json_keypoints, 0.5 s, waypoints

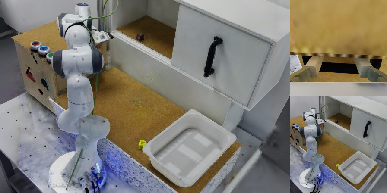R 320 419 171, -10 2 -100, 100 1 -10, 62. Camera -625 -895 1266, 58 49 -65, 68 -73 6
{"arm": {"points": [331.5, 416.2, 290.1, 278.9, 418.1, 174.7, 360.7, 419.3, 166.7]}}

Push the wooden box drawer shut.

{"arm": {"points": [336.5, 383.9, 324.4, 292.7, 402.2, 206.8, 373.1, 385.9, 203.0]}}
